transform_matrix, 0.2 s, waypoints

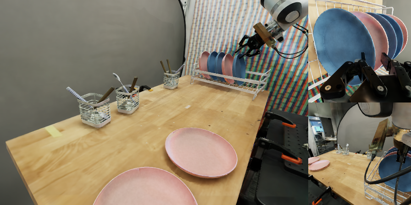R 462 -431 223, 67 -3 -74, 74 -5 67, 36. Camera 230 630 319, 59 -69 -42, -75 -66 3
matrix: 0.058 0.737 0.673 0.462 0.998 -0.051 -0.030 -0.431 0.013 0.674 -0.739 0.223; gripper: 0.036

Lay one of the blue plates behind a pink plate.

matrix: 0.063 0.736 0.674 0.463 0.998 -0.048 -0.041 -0.433 0.003 0.675 -0.738 0.223; gripper: 0.000
